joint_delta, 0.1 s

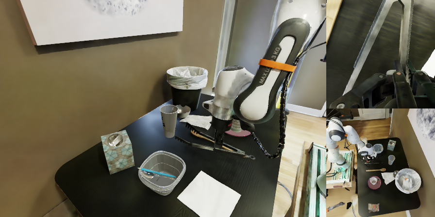R joints 7 13 2 -157 -2 170 -14, 389 61 91, 1 1 -100, -40 92 0, 10. Camera 208 586 566, 60 -65 -47, -75 -67 -3

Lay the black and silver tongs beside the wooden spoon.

R501572493523504555511490
